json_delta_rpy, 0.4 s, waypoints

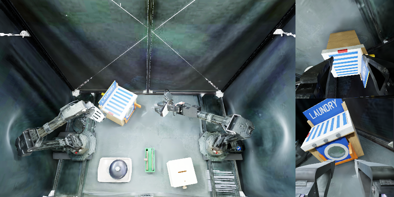R 230 -41 189, 31 86 -41, 78 -47 -41, 34. L 141 294 270, 16 -9 -98, 56 83 1, 67. Camera -219 12 1231, 44 -1 -90, 1 -100 1

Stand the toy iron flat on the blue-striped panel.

{"right": {"position": {"x": 48.7, "y": -142.7, "z": -40.4}, "rotation": {"roll": -2.5, "pitch": -20.7, "yaw": 24.5}, "grip": 0.60}, "left": {"position": {"x": 0.2, "y": 0.2, "z": -0.1}, "rotation": {"roll": 0.0, "pitch": 0.0, "yaw": 0.1}, "grip": 1.00}}
